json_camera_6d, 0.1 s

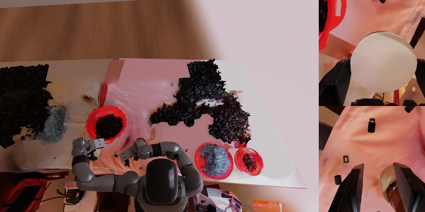R -146 282 1072, -27 51 82, -46 -81 36, 35. L -355 257 1045, 13 47 87, 32 82 -48, 69. Camera 1175, 1 -51 -86
{"right": {"position": [-0.146, 0.282, 1.072], "rotation": [-0.847, 0.277, -0.454, -0.458, -0.813, 0.358], "gripper": 0.035}, "left": {"position": [-0.355, 0.257, 1.045], "rotation": [0.940, -0.339, 0.044, 0.317, 0.816, -0.484], "gripper": 0.069}}

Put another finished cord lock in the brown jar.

{"right": {"position": [-0.166, 0.318, 1.090], "rotation": [-0.843, 0.128, -0.522, -0.356, -0.861, 0.364], "gripper": 0.036}, "left": {"position": [-0.355, 0.257, 1.045], "rotation": [0.940, -0.339, 0.044, 0.317, 0.816, -0.484], "gripper": 0.028}}
